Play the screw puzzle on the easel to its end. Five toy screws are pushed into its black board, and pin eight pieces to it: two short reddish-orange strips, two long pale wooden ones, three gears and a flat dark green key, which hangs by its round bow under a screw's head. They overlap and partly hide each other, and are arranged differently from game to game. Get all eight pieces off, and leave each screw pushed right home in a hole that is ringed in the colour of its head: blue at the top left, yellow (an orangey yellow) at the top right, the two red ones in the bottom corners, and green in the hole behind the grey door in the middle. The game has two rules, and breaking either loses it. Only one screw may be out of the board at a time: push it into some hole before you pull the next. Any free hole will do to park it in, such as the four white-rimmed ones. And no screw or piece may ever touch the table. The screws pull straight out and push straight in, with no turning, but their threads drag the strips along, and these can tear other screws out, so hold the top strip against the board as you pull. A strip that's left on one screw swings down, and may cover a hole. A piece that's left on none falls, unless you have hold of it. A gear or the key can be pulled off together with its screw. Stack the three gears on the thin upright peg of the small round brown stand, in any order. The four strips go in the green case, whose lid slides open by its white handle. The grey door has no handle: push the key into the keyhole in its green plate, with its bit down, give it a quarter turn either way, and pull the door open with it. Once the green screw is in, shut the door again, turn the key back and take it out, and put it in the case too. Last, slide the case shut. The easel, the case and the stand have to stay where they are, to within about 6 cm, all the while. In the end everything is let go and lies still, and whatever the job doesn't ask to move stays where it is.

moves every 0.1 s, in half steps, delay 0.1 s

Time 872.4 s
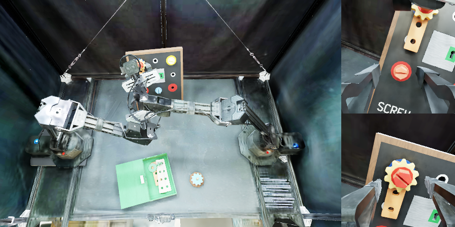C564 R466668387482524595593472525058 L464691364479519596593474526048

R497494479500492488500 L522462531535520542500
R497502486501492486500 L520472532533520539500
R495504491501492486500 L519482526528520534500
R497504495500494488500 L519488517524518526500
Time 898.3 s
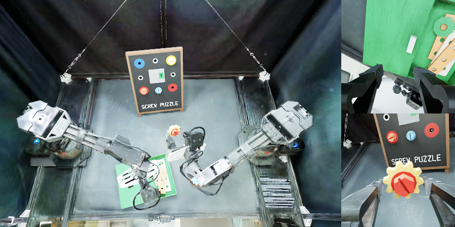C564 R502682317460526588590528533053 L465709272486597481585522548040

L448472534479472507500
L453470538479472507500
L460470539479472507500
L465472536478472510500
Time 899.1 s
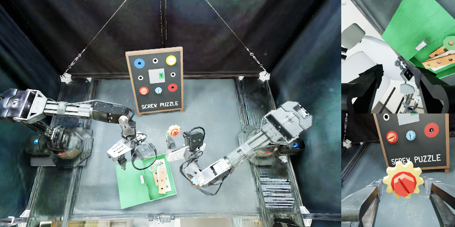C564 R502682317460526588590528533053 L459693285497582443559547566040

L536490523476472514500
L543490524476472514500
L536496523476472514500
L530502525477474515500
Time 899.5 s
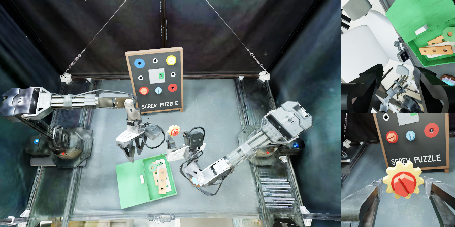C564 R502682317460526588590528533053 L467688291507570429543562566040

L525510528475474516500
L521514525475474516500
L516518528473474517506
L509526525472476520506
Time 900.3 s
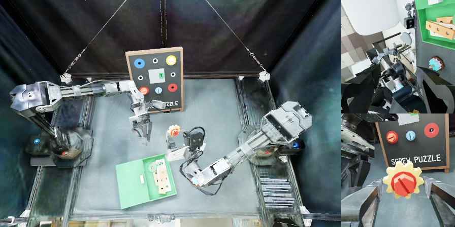C564 R502682317460526588590528533053 L478684305533542415512587548047

L509528520470476519500
L508530518470476519500
L510530517471476521505
L510528517469478522505
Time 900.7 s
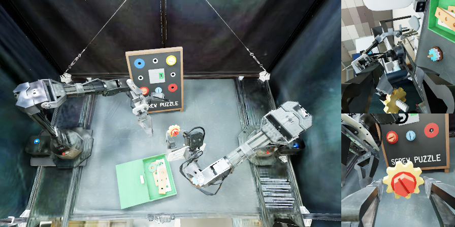C564 R502682317460526588590528533053 L482684313547528417499595531048

L508528514468478520505
L511530515470478519500
L511528515470478519500
L512530514468478520500
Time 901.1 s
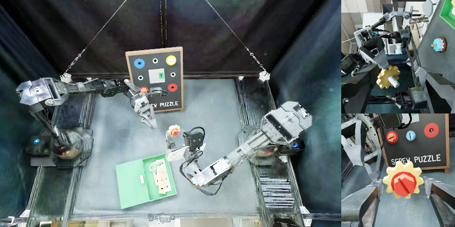C564 R502682317460526588590528533053 L486684320562516423489599511053

L512530514468478520500
L510530510468478520500
L513526499469480518505
L514520488470482517505
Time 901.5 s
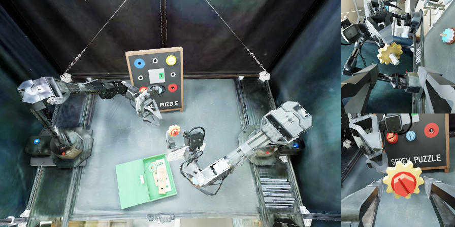C564 R502682317460526588590528533053 L490684328575505434484598489054

L523528471473486517500
L527534458477490515500
L520536450483498514500
L515534446489504513500
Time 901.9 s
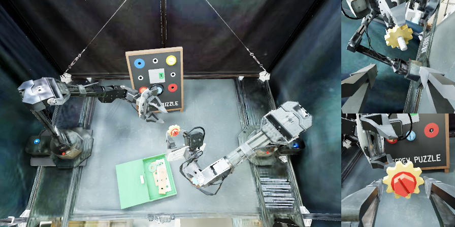C564 R502682317460526588590528533053 L495684331585499447483594472057

L512532448492508511500
L510530444494510510500
L510528444496512509500
L506528449498512508500
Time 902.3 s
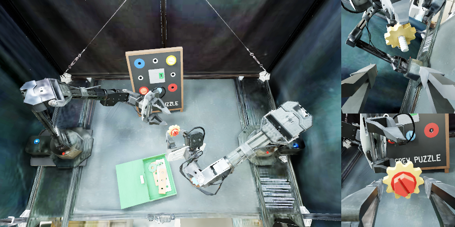C564 R502682317460526588590528533053 L498684330587498451483593466057

L504526450500512509500
L504524450500512509500
L503522452501514506500
L499520453501514506500
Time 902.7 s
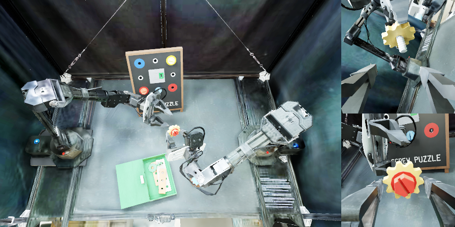C564 R502682317460526588590528533053 L500685329588499452482592465057

L494520457503514505500
L493516458502514503500
L493516458503514505500
L494516457503514505500
L494518457503514505500
L494518457503514505500
L492516457502514503500
L492518457502514503500
L494516457503514505500
L493518456503514505500
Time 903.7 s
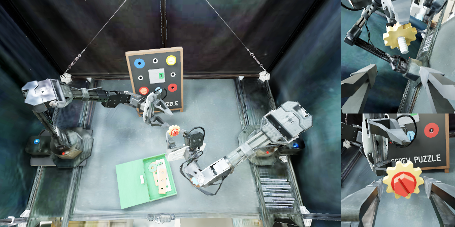C564 R502682317460526588590528533053 L500685329588498452482592465057

L492520457503514505500
L493516456505514504500
L494518457503514505500
L493518456503514505500
L493516456502514503500
L492518457503514505500
L492518457503514505500
L492520457503514505500
L492520457503514505500
L493518456503514505500
L493518456503514505500
L492518454503516505500
L491518455503514505500
L492518457503514505500
L493516456502514503500
L492518457502514503500
L493518456503514505500
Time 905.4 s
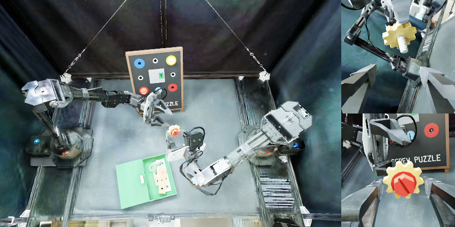C564 R502682317460526588590528533053 L500685329588498452482592465057

L492520457503514505500
L492520457503514505500
L497510433506520506500
L501502408507526508500
L505492403508524507500
L507488411508520507500
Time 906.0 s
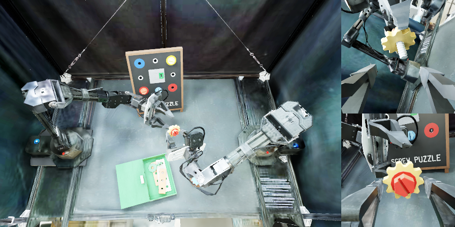C564 R502682317460526588590528533053 L501684325586500449480592466057

L507490427506514503500
L506492433505512502500
L501502444504512503500
L495504450504514503500
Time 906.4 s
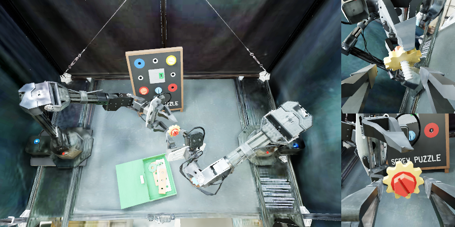C564 R502682317460526588590528533053 L504680319586501448479592467057

L491526450503514505500
L489544447504514507500
L489544447504514507500
L488548445502514508500
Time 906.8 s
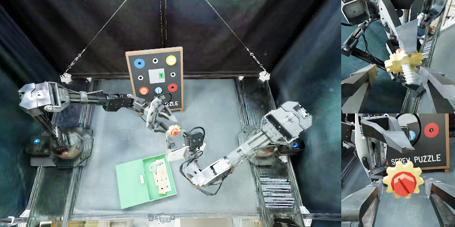C564 R502682317460526588590528533053 L504681319586501448479592467057

L487546448502514508500
L489530444503514505500
L494514439505514504500
L494512437506514503500
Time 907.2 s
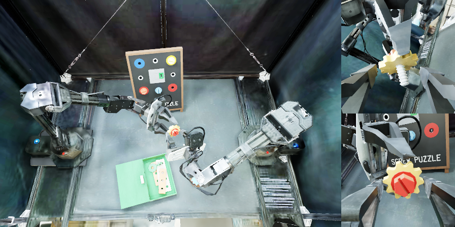C564 R502682317460526588590528533053 L504682318586501449480592467057

L495512438506514503500
L493516447496510500500
L491518452486508499500
L488528454487508501500
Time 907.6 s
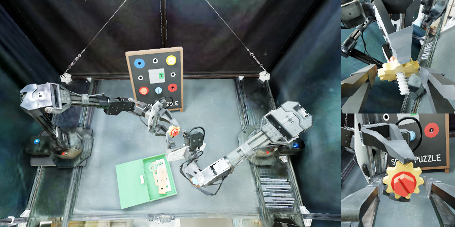C564 R502682317460526588590528533053 L505681316587499450481592465058

L489524456481506499500
L489520456475504496500
L488518454477506497500
L488520454486508499500
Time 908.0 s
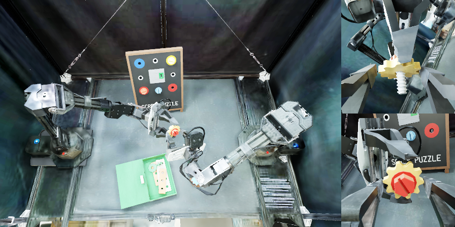C564 R502682317460526588590528533053 L506681316589488455488587452058

L489522456495512503500
L490522453499514503500
L488522454502514503460
L489520451502514503460
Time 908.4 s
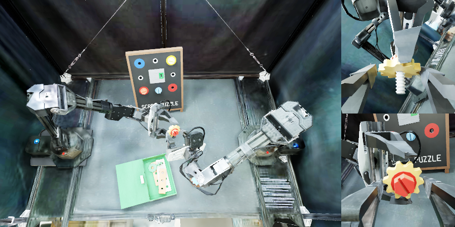C564 R502682317460526588590528533053 L506681316589485457490585448055

L488518454502514503460
L488518454502514503460
L489518456502514503460
L488518454502514503490
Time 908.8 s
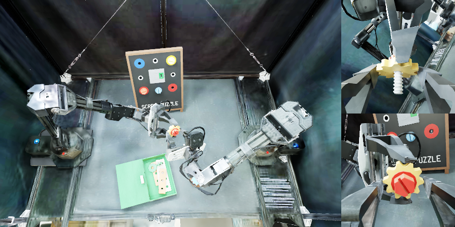C564 R502682317460526588590528533053 L506681316589485457490585448052

L489518451502514503490
L489518451502514503490
L488518454502514503490
L488518454502514503490
L489518456502514503490
L490518453502514503490
L489518451502514503490
L489518451502514503490
L488518454502514503490
L489516456502514503490
L489518456502514503490
L488518454502514503490
L489518451502514503490
R501500502500498500514 L489518451502514503490
R501498497497496499506 L488518454502514503490
R502500499499496498505 L489516456502514503490
R505492504 L488518454502514503490
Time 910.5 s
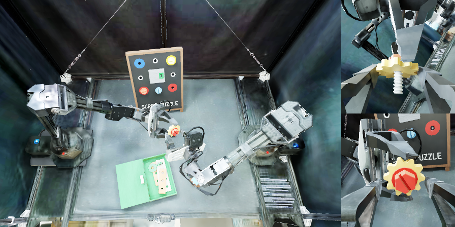C564 R502684316459528587590528533057 L506681316589484458490584447052

R506482494500498500500 L487520452502514503490
R509476483496498500500 L488518450504516503490
R513472482485494497500 L489522451503516505490
R512470480474490494500 L489522451503516505490
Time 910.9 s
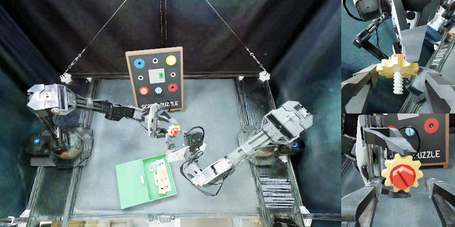C564 R503683316459531586591527533057 L506681316589484458490584447052

R508472486474490494500 L488520450503516505490
R504476491478492498500 L489522451503514505490
R503482496489496501500 L490518453503514505490
R501484502 L489520451503514505490
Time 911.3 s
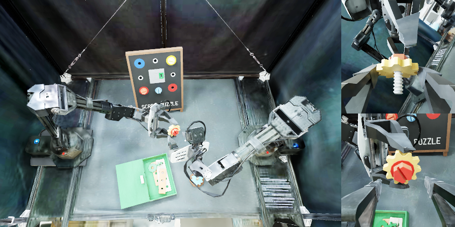C564 R504682312457545578590527534057 L506681316589484458490584447052

R499486503 L487522452503516505490
R499490503503500501500 L487520452503514505490
R499488503 L487520452502514503490
R499486503 L489518451502514503490
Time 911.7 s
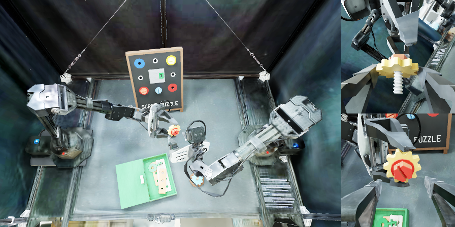C564 R504682312457546577590528534057 L506681316589484458490584447052

R498488505 L487520452503516505490
R497486504 L488522450505516504490
R499488503 L488522450505516504490
R497488504 L488520450503516505490
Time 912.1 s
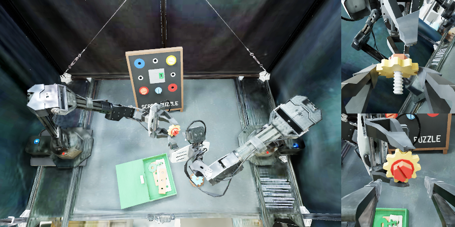C564 R504682312457546577590527534057 L506681316589484458490584447052

R497488504 L489522451503516505490
R499488503 L487520452503514505490
R497488504 L488520450503514505490
R497488504 L489520451503514505490
R497488504 L488518450504516503490
R499488503 L487518452504516503490
R499488503 L487520452502516503490
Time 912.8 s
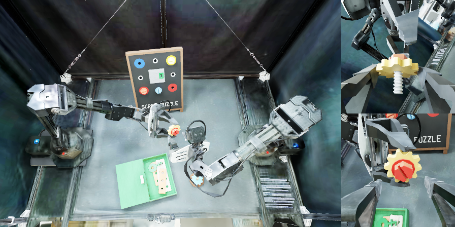C564 R504682312457546577590527534057 L506681316589484458490584447052

R500492504 L489522451503514505490
R497492504 L489524451503514505490
R499490503 L489524451503514505490
R499490503 L488524454505514504490
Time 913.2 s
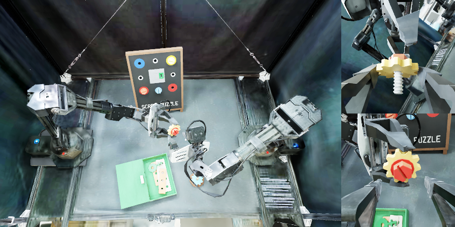C564 R504682312457546578590527534057 L506681317589483458491584447052

R497490504 L489524451505516504490
R497490504 L487522452503516505490
R499490503 L489522451503516505490
R499490503 L489524451503514505490
R499490503 L488522450503514505490
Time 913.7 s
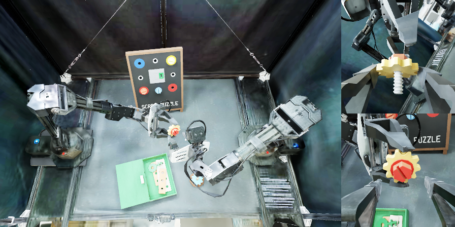C564 R504682312457546578590527534057 L506681316589483458491584447052

R499490503 L489522451503516505490
R497490504 L487522452503516505490
R497490504 L489524451503516505490
R497490504 L489522451503514505490
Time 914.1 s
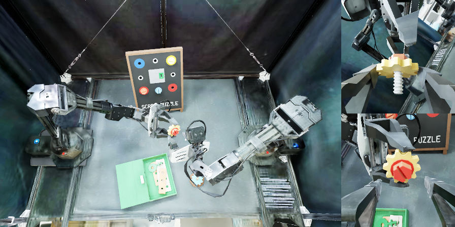C564 R504682312457546578590527534057 L506681316589484458491584447052

R499490503 L489522451503514505490
R496480514 L489522451503516505490
R496470521503500505500 L488522454503514505490
R496472521503500505472 L487522452503514505490
R497478515501500506472 L489520451503514505490
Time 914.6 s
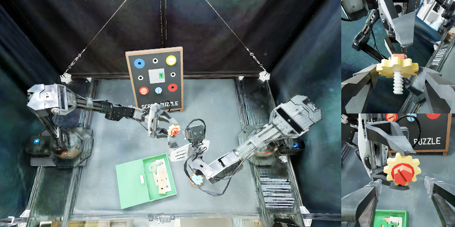C564 R504680313457546578590527534052 L506681316589484458491584447052

R499484507502500503480 L489522451503514505490
R501488506502500503494 L487522452503516505490
R498488505 L486522451503516505490
R498488505 L487520452505516504490
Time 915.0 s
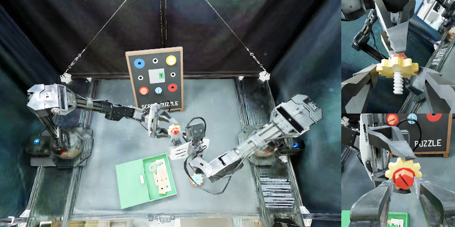C564 R504679314456545578590528534027 L506681317589484458491584447052

R498496508503500501500 L488522450503516505490
R497500511 L489522451503514505490
R495504512503500498500 L488520450503516505490
R496506514 L488520454503514505490
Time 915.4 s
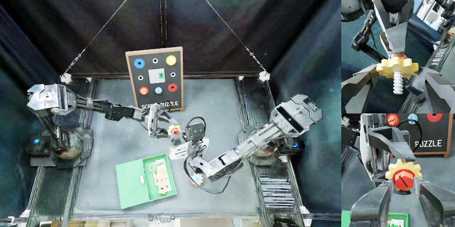C564 R503679314456545578590528534027 L506681316589484458490584447052

R496506514 L488522454502514503490
R496508514 L489520451502514503490
R496508514 L487520452502514503490
R496508514 L488520454503514505490
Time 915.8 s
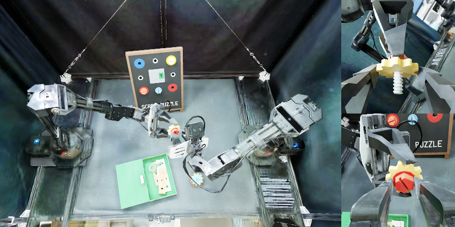C564 R503680315456545578590528534027 L506681316589484458490584447052

R498510513503502498474 L489520451503514505490
R497506511503502501474 L489518451503516505490
R496506509503500501478 L489518451502516503490
R496506509504500500478 L489518451502514503490
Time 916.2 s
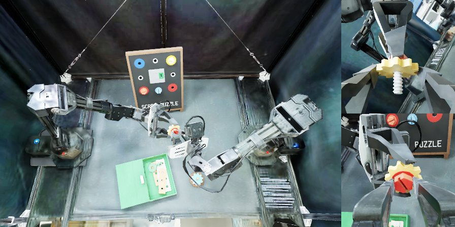C564 R503680315456545578590528534023 L505682317589484458490584447052

R497506511504502500478 L490518453502514503490
R497506511 L489516451502514503490
R497504511 L490518453502514503490
R496504509 L489518451502514503490
R497504511 L489516451502514503490
R496506509 L489516451502514503490
R494504510 L491518450502516503490
R496504509 L489516451502514503490
R498498508501500502490 L491504459503512501490
R499492507 L494492469503510498490
R503488498 L494492469502510499490
R507484487 L493496463503510501490
R512478477 L493498463504510500490
R515476466499498503490 L492498461504512500490
R522470465 L491502459503512501490
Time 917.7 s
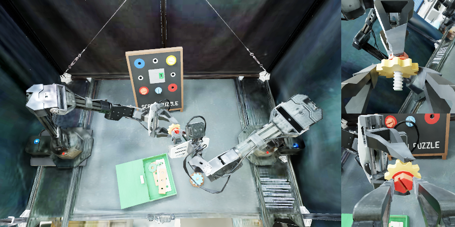C564 R505678314458545579590528533023 L506681317590484459491584447052

R524462468 L493502458503514501490
R531450494 L486506467504512500490
R535440522500498500490 L479510471506512499490
R533430543 L476518470511514499490
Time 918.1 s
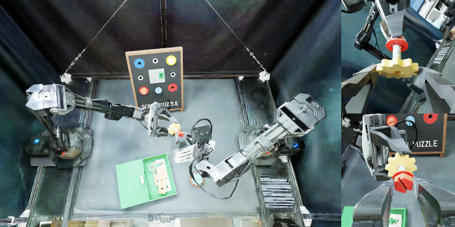C564 R508673311456545578590528535023 L506680318590483460492584447052

R533432555 L477526467513518499490
R529438560504502503490 L479530462515518498490
R528436558 L483536457522522494490
R527436556 L486540451527524492490
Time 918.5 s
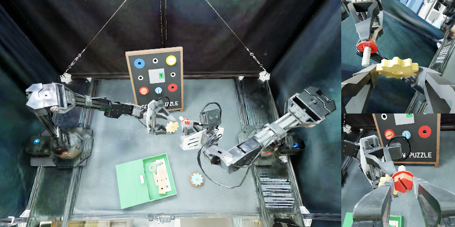C564 R513662318455546577589528535023 L504680319588482457494588453052

R521448546 L491534452522524494490
R515460535 L498536444527526492490
R510464531 L505538431534528488490
R507474521 L509540426539530483490
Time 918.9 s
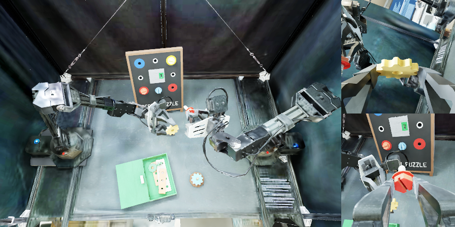C564 R517655325456545577590527535023 L504683317584483449498594467052

R502482512 L510542423539532483490
R498490505 L509542422539534483490
R498490505 L510542419539534483490
R498494505 L508542420541534484490
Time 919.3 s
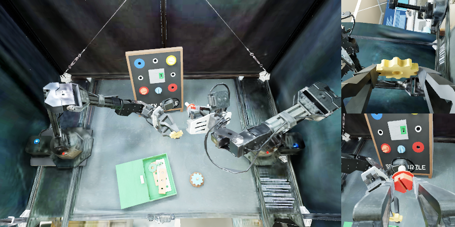C564 R518653327456545577590528535023 L509686312576487436509599490052

R500492504 L507542418541532484490
R499492503 L506542421541532484490
R499492503 L507544423541532484490
R499492503 L507546423541532484490
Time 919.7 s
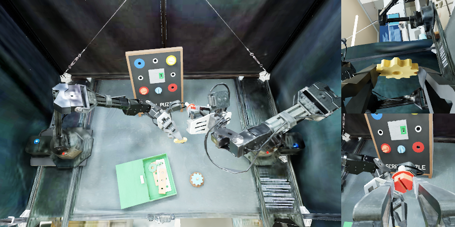C564 R518653327456545577590528535023 L513690306567494426521597511052

R497492504 L507546423541532484490
R499494503 L507544423543532483490
R500492504 L506544425543530483490
R497492504 L506544425542530481490
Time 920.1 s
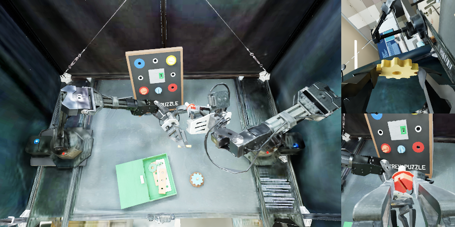C564 R518653327456545577590528535023 L517693301559504419535589530052

R500492504 L506546425543530483490
R500494504 L505546426543530483490
R500492504 L506544428543530483490
R498492505 L504546429543530483490
